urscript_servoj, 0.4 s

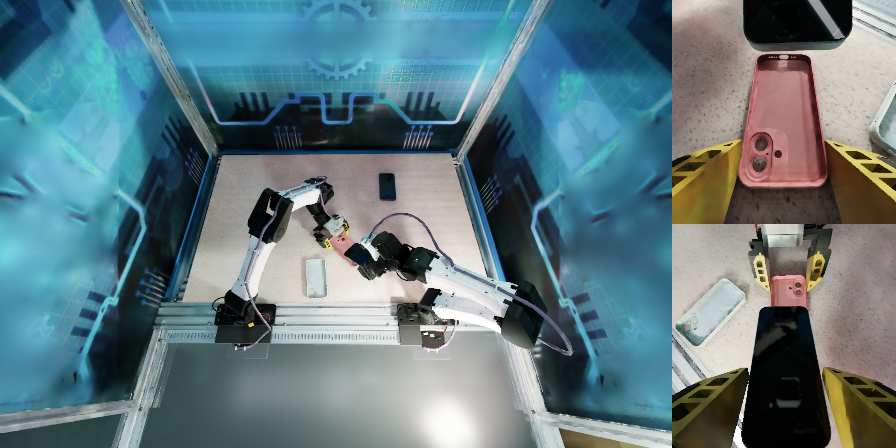R joints 52 54 32 -33 3 6, 163 -115 104, 39 41 -82, 71 -70 -1, 71. L joints -31 138 100 -66 45 109, 283 -4 15, -51 -51 -69, -72 70 1, 74. Camera -191 -5 972, 50 1 -87, 0 -100 -1
servoj([0.9103, 0.9495, 0.5529, -0.5799, 0.0598, 0.1015]) # right
rq_move(60) # right
servoj([-0.5372, 2.4038, 1.7514, -1.1492, 0.7913, 1.8963]) # left
rq_move(53) # left

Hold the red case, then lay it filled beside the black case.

servoj([0.8937, 1.0194, 0.5412, -0.4197, 0.0694, 0.0929]) # right
rq_move(175) # right
servoj([-0.5346, 2.4105, 1.7306, -1.1260, 0.7599, 1.8883]) # left
rq_move(167) # left
